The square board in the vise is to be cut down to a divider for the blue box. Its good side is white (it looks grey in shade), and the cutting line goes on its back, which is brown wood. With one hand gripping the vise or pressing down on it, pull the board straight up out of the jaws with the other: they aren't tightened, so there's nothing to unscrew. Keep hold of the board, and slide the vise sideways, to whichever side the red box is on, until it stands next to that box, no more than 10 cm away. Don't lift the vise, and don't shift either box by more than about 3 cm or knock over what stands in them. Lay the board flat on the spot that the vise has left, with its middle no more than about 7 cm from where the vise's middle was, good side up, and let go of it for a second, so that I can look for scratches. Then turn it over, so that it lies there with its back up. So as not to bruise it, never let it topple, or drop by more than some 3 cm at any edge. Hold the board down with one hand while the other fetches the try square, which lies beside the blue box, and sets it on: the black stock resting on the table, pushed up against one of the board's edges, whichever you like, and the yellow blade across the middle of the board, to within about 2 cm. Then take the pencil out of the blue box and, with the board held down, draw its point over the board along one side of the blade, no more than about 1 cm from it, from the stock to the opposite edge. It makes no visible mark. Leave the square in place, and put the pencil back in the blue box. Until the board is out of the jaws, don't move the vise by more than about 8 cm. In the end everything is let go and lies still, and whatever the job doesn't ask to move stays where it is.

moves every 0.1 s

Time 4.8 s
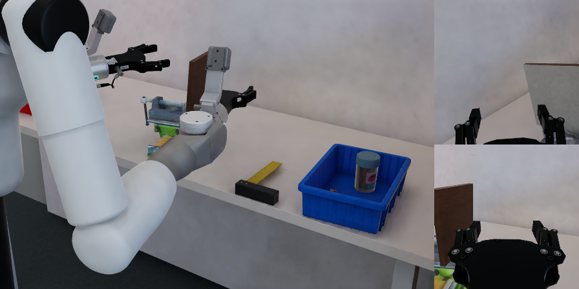C524 R510602560529497596404502529073e461608422 L468594602589494545545525414072e338604532

R498508500503501500470 L496505501497499502460
R496517500507502499470 L491510501494497504460
R491538500513504499481 L480519502489493508465
R488551500518505499500 L471528503484491512484
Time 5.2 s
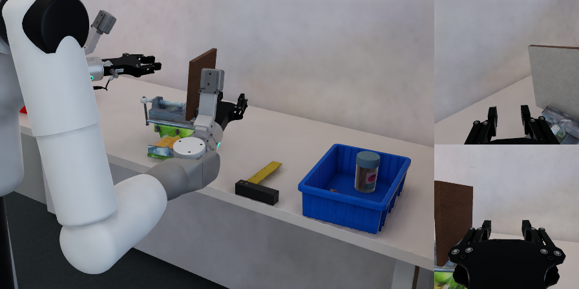C524 R508609560533479592406500533044e456610426 L462601603585509551549518415029e336605530

R477551505515505501500 L470533503481490514494
R472538510512504500500 L471536503480489514500
R462518516510502500500 L482536502482490512500
R458508519506502500500 L490537502483491511500
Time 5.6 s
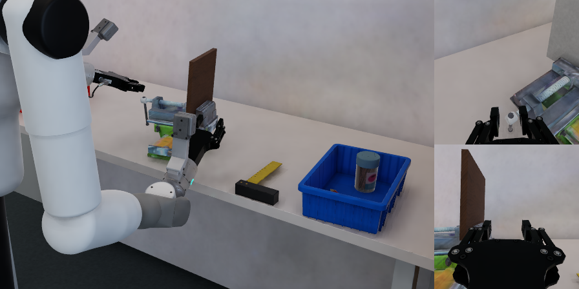C524 R495621564537463585408495538043e448612439 L452618604572541556559506420026e337606526

R459499518505501500500e490500519 L497534502485493510500
R464498515505501501500e496499516 L500530503488493508500
R473498512 L502520503492495505500
R482499509 L502513501495497503500
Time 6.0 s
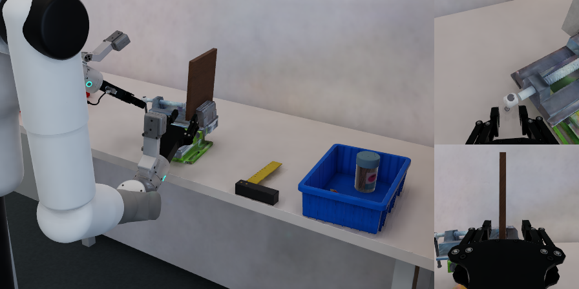C524 R482621569538459583408493538043e444612445 L452629605562557554565501424025e345608525

R494500503 L500508501497499502500
R498500501e506500502
Re508500501
hold
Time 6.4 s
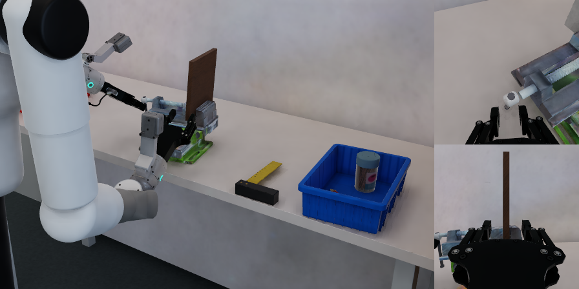C524 R481621570538459583408492538043e445612445 L452630605561558553565500424025e346608526

hold
hold
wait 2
R501499503 L501501502
R502498505 L503503503
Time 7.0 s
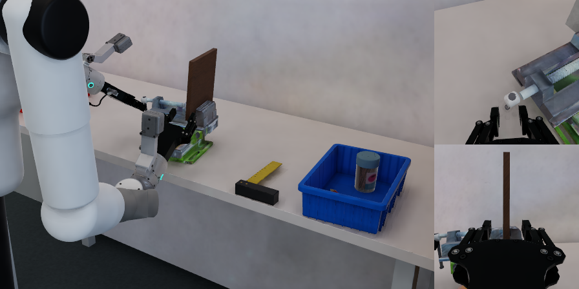C524 R482620570538459583408492539043e446612446 L452630605561559553566500424025e346608526

R505495510 L507507506501499500500
R506492515e517497513 L511511507
R506491516501499500500e520496514 L512512507
R504492516 L511510508500499500500
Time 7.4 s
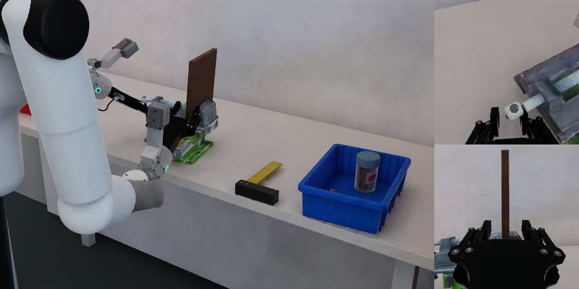C524 R484618576538458583408492538043e451611450 L456634608561558554566501425025e349607528

R504495511 L508507505
R502496507 L506504503
R500499503e508498503 L503502501
Re508498502
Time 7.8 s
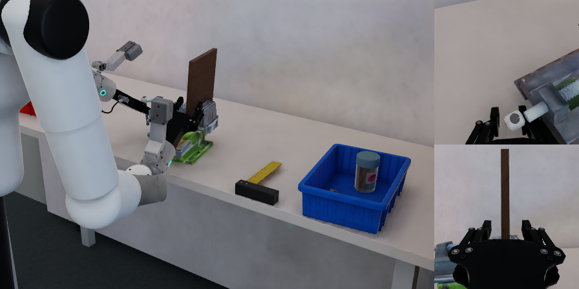C524 R485616578538458583408492538043e453610452 L457636610560558555567501426025e351607528

hold
hold
hold
hold
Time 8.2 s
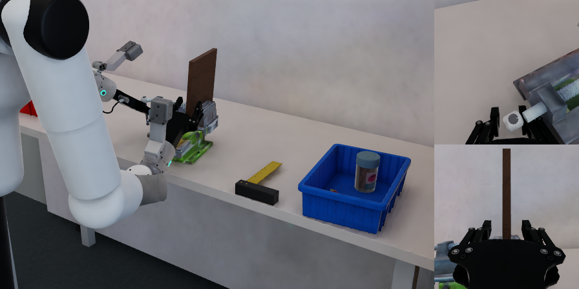C524 R485616578537458583408492538043e454610452 L458636610560558555567501426025e351607528

hold
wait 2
R501500501500500500460 L500500500500500500474
R501499502500500500460 L500500500500500500474
R501499502500500500471 L500500500500500500486
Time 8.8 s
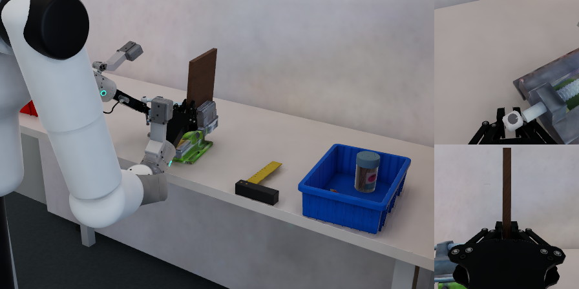C524 R485616578537458583408492538011e454610452 L458636610560558555567501426011e351607528

R501499501501500500491 L500500500500500500489
R501499501500500500490e508498502 L500500500500500500489
R501499501500500501490e508498501 L500500500500500500489
hold
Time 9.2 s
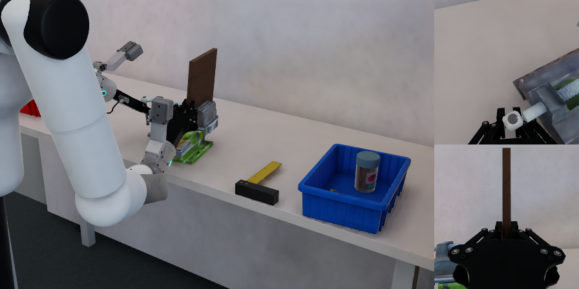C524 R485616579537458583408492537011e456610453 L458636610560558555567501426011e351607528

hold
hold
R501499501
R501486501
R501473500
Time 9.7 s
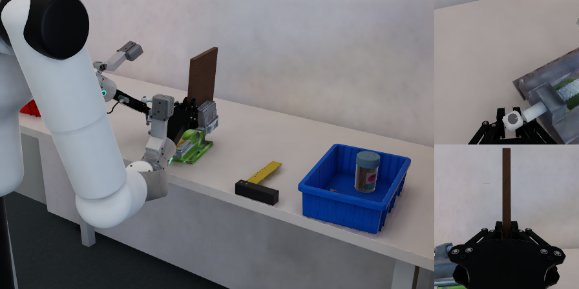C524 R486613579538459583408492538011e457610451 L458636610560558555567501426011e351607528

R500468498
R499473498e513499490
R499482498e512498494
R496486500
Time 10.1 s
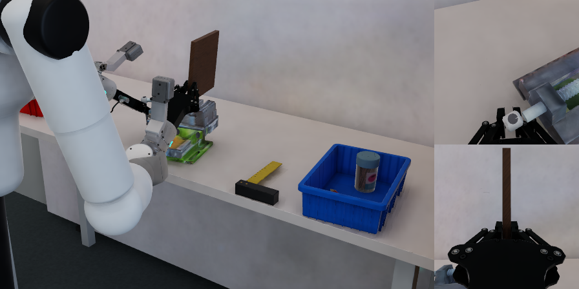C524 R486604579538458583408492538011e460610448 L458636610560558555567501426011e351607528

R497493500
R498498499
hold
hold
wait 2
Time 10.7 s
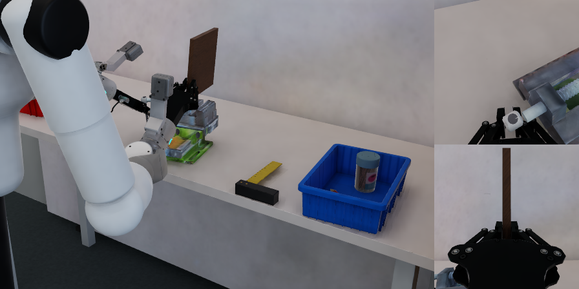C524 R486603579538458583408492538011e460610447 L458636610560558555567501426011e351607528

hold
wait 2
L497500502
R499500500500500501490 L495500504499499500490
R498501498500499504490 L487500509500496500490
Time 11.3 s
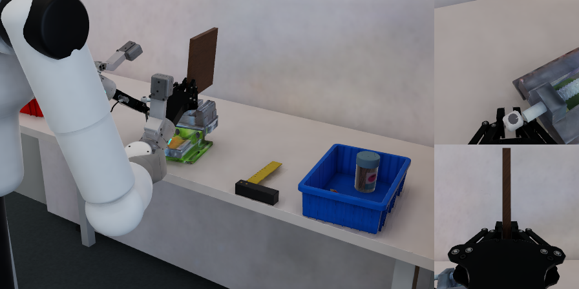C524 R486603578538459583408490537011e460610447 L457636609561558554567500426011e351607528

R496501498500498507490 L480500514500494500490
R494502497501496509490 L474500519501493500490
R493501496501496510490 L471500522501493501490
R492502495501496512490 L470500523501492502490
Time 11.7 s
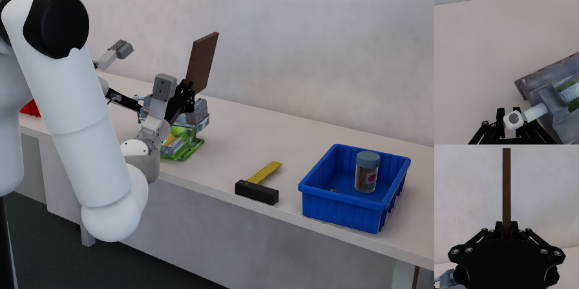C524 R484604577540463584409476533011e459610444 L450636614557558557571499430011e349607527

R490502495501495514490e502500489 L471499523501492501490
R490503494501494515490e503500488 L472499521501494501490
R489501494502494514490 L472499521501494501490
R489501494502494515490 L471499522502495501490
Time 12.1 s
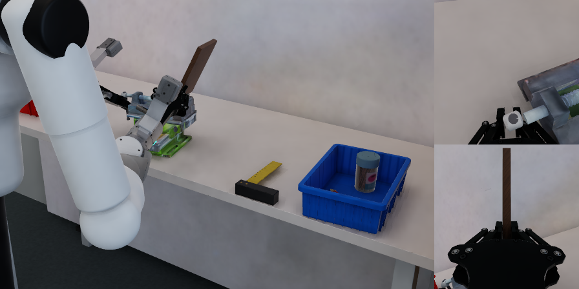C524 R480605575541471586414455525011e459610439 L442636620554559561576499434011e346607527

R489502494501494516490 L471499521502495501490
R489502494501494516490 L471499521501496501490
R489502494501494516490 L472499521501496501490
R490503493502494515490 L472498521501496501490
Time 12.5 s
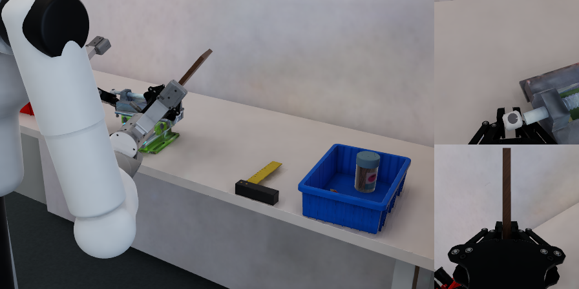C524 R476607572540479589426435518011e458611434 L434636625552559562578499437010e342606528

R491502493502495515490 L471498521501496501490
R491503493501495515490 L471498521502496501490
R490502493502494515490 L471498521502496501490
R490503493502495514490 L472499521501496501490
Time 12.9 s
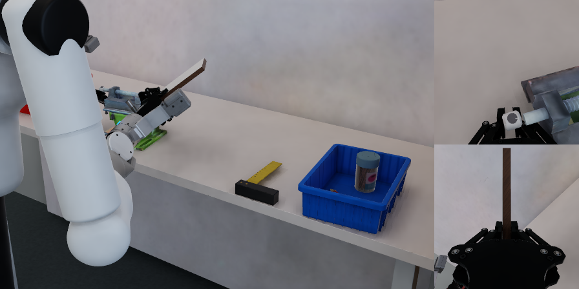C524 R472609570537486592442419511011e457611430 L425636631550559564579499439010e338605530

R491503493501495514490 L472498521501497501490
R490504494501495514490 L471498521501497501490
R491504493502495514490 L471498521501496501490
R490504493502495514490 L471498521502496501490
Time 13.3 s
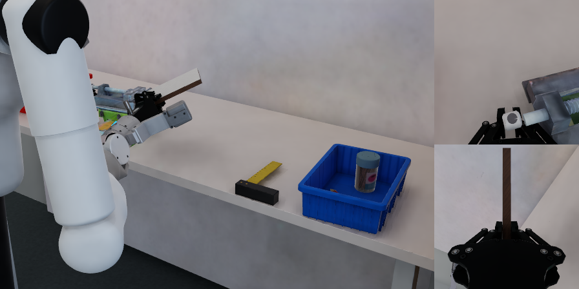C524 R468611567532492594460408506011e455610425 L417636637549559565580499440010e334604532

R491504493501495514490 L471498521502497501490
R491504493501495514490 L471498520501497501490
R491504493502495514490 L470498521501496501490
R491505493502496513490e490499490 L471498521501496501490
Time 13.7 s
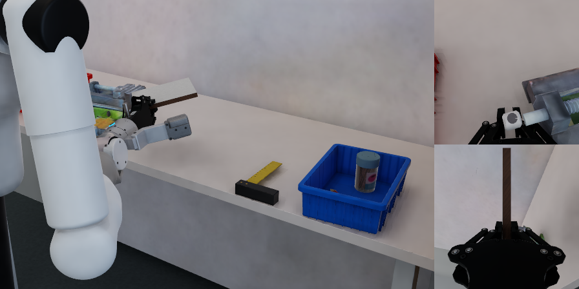C524 R464614564526497596480402502011e453610421 L409636643548559566581499442010e330602534

R492504494501496511490e491499490 L471498520501496501490
R493503495501497510490 L471498520501497501490
R495501496502497509490 L470498520502497501490
R496501497501497507490 L472498519502496501490
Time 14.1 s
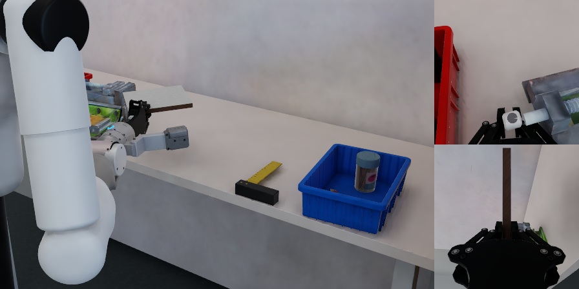C524 R461615562522499598494400500011e451609418 L401636648546558567582499443010e327600535

R497501497501498505490 L475498518501496501490
R498500498501499504490 L481498513
R498500499 L485498510
L490498507
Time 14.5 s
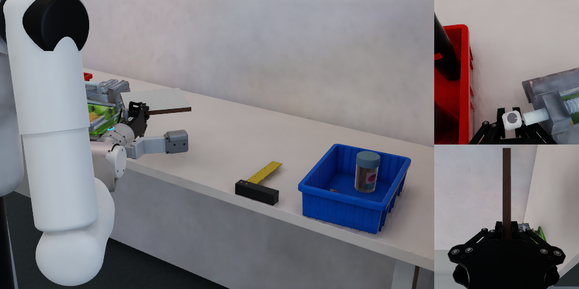C524 R460616562521500598499400500011e450609417 L396636651545558567583499445010e326599536

R500498500 L492498506
R500498500 L492498506
R500498500 L492498506
L493498506
